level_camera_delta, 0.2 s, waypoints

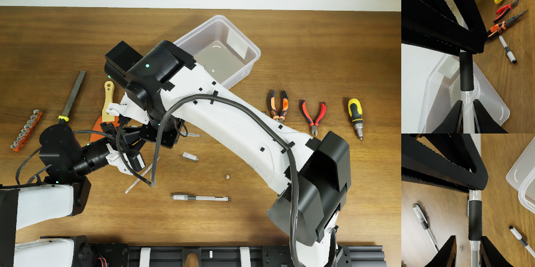R -63 573 220, -5 100 4, 31 -2 95, 21. L -110 605 235, 85 15 51, 25 74 -62, 9. Camera 747, 1 93 36, 100 -1 0

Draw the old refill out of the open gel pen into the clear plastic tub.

R536477488499501499501 L500500500500500500491
